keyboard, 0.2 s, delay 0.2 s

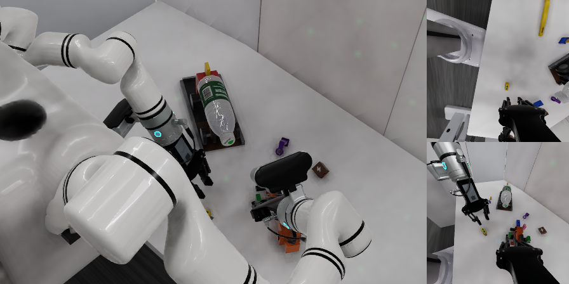R 99 933 658, -24 73 63, 91 -6 41, 20. L -21 931 698, 43 88 -18, 44 -3 90, 23. Camera 1012, 0 75 66, 100 0 0

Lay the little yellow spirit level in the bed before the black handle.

R> d8 r3 s1 i1 e2 j1 z4 L> f4 s2 i1 e1 j3 z3
